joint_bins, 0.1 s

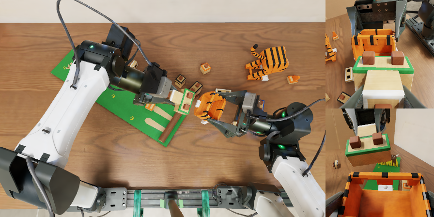R joints -5 63 20 36 -76 -8, 249 -119 252, 36 93 -3, 93 -36 3, 78. L joints -19 98 89 -71 64 90, 269 4 287, -21 -88 -43, -94 30 -16, 31. Camera 65 33 784, 33 -1 -95, -1 -100 0

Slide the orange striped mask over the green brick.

135 127 129 128 134 129 103 128 128 128 127 128 128 0
